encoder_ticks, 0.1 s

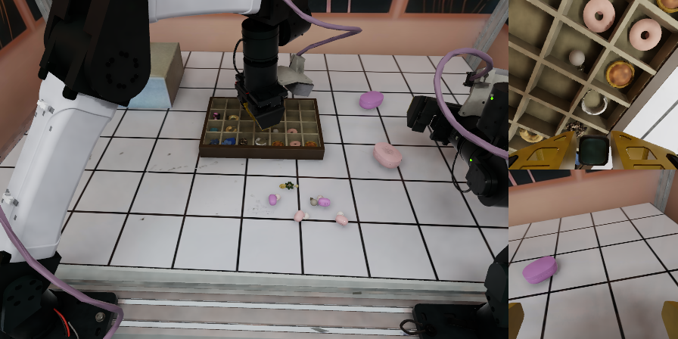R joints -5 90 12 65 2 7, 362 -337 101, 97 -11 -23, -13 -98 -11, 93. L joints -40 134 121 -75 0 20, 357 10 72, 3 -2 -100, -86 -51 -1, 18. Camera -151 4 468, 69 3 -72, 3 -100 -1
1994,3067,2184,2787,2072,2131,93,1590,3573,3427,1193,2048,2271,18

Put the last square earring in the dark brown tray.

1994,3067,2184,2787,2072,2131,93,1628,3619,3496,1153,2044,2471,17
